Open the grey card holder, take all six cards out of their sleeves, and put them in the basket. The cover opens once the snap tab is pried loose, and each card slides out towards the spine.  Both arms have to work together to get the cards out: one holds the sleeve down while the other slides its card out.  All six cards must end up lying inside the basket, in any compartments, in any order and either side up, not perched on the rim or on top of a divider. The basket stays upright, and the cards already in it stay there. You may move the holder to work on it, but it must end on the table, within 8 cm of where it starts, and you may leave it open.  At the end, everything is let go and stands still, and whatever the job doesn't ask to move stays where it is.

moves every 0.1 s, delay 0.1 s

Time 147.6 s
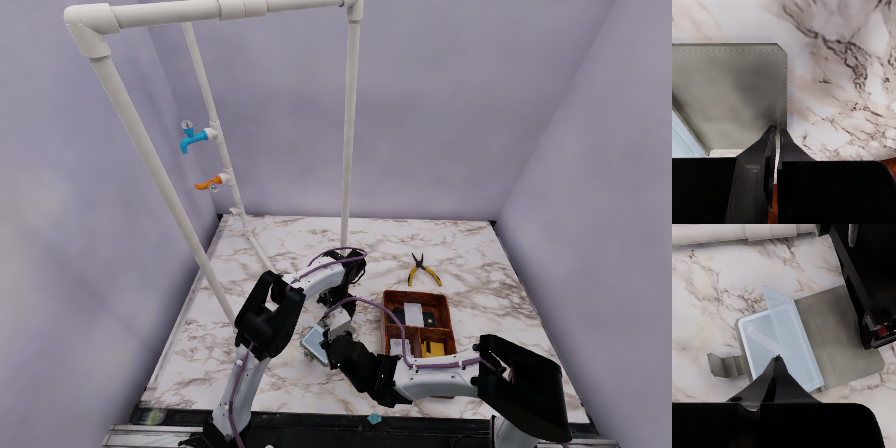C545 R493696335448539576584508553000 L505707353502600497565501576000

R498498500 L493508495498501504500
R498499500 L499494498500501500500
R499499500 L501488500501501499500
L501480500
L502471502
R510501505499502499500 L493462510
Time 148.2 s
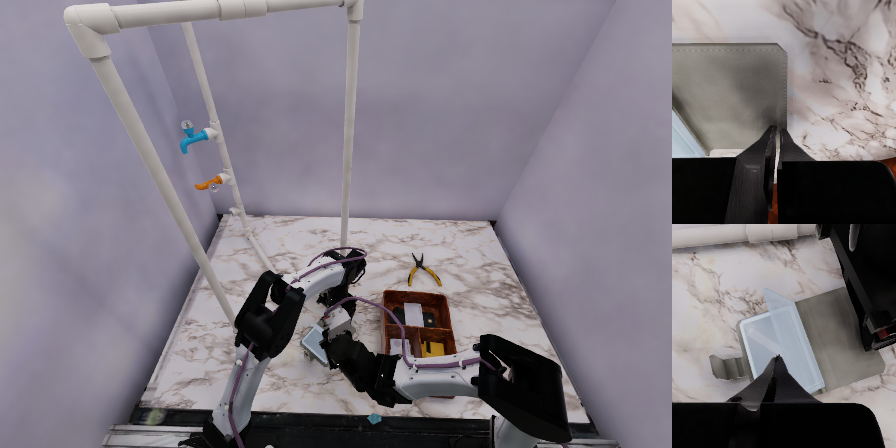C545 R493696336448539576584508553000 L505707353502600497565501576000

R521502511498503497500 L484454519500500500500
R524502512498504497500 L484456521
R531504516498505495500 L473459520
R534510515496504493500 L465467512
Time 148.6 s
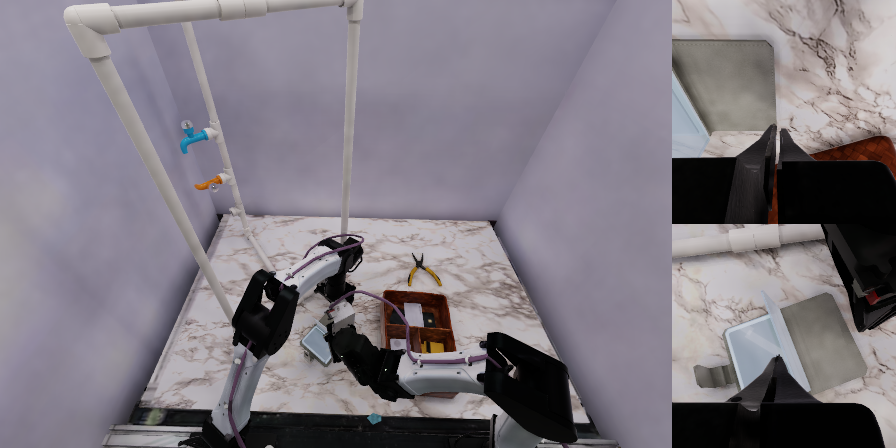C545 R497693340451538579586509549000 L502698358503600499563499578000

R529516509496502492500 L472475504498504501500
R522519500495498491500 L473470500500504499500
R512519491495494492500 L473465495502504498500
R499517475496488493500 L476466489503504498500
